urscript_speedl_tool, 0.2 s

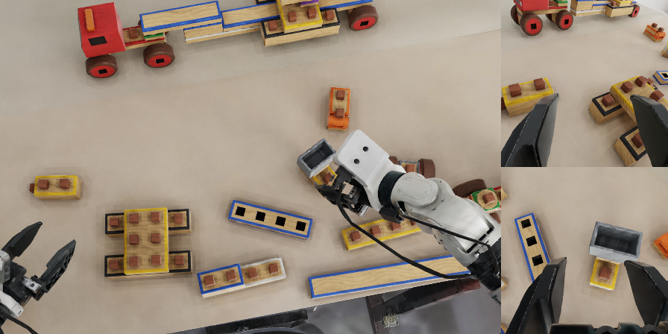R 116 820 260, -58 71 41, 58 0 82, 47. L -271 818 170, 48 28 83, 88 -16 -45, 55. Camera 929, 0 95 32, 100 0 0

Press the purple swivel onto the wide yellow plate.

speedl(in_tool([-0.003, -0.002, 0.000, 0.00, 0.00, 0.00]), a=5) # right
rq_move(105) # right
speedl(in_tool([-0.050, -0.034, -0.075, 0.26, 0.06, -0.01]), a=5) # left
rq_move(79) # left
